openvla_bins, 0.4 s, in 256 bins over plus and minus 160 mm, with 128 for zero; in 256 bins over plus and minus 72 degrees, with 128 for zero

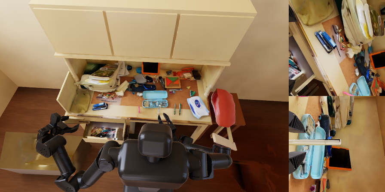R 139 158 1346, -36 -78 51, 93 -30 20, 35. L -481 172 1160, 44 -24 87, 83 48 -28, 94. Camera 1278, 1 -55 -84

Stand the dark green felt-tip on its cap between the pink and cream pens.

129 127 128 127 135 123 99 128 128 128 128 128 128 255
